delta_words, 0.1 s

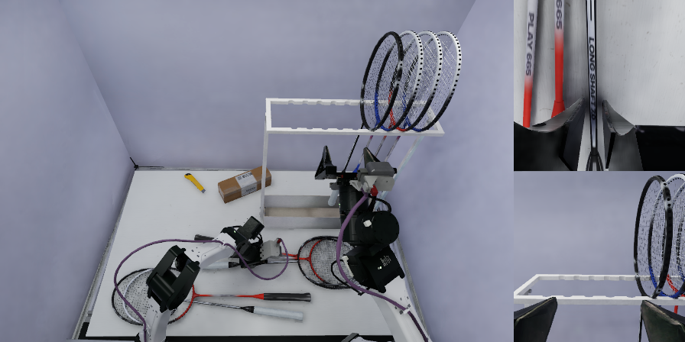R 207 490 449, 1 -46 89, 100 1 -1, 85. L 10 1112 432, 49 87 1, 4 -1 -100, 18. Camera 1129, 1 78 62, 100 -2 0

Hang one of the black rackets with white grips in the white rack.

R right 0 close 1 L left 1 down 4 near 1 tipleft 1 close 9
